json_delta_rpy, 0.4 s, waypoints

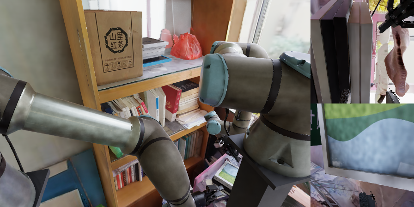R 370 -604 158, -57 -39 -72, 66 31 -69, 2. L 239 -413 112, 13 -99 -1, 3 0 100, 42. Camera -234 60 967, 84 -21 -49, -24 -97 0

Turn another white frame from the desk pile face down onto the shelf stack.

{"right": {"position": {"x": 2.7, "y": -9.8, "z": -5.9}, "rotation": {"roll": -1.6, "pitch": 1.9, "yaw": 1.4}, "grip": 0.01}, "left": {"rotation": {"roll": -0.1, "pitch": 0.0, "yaw": 0.0}}}
